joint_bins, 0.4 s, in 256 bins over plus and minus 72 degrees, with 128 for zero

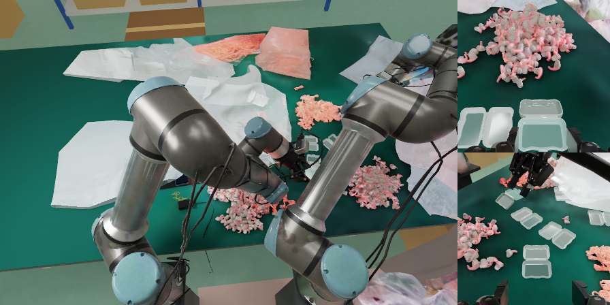R joints 50 -35 43 -52 -79 11, 592 -501 106, -42 60 -68, 82 57 0, 68. L joints 35 -56 116 -182 -120 -140, 368 -270 46, -15 -66 -74, -97 23 0, 53. Camera -114 24 934, 55 -1 -83, -4 -100 -2

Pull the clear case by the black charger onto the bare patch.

128 128 128 128 128 128 198 128 128 128 128 128 128 41
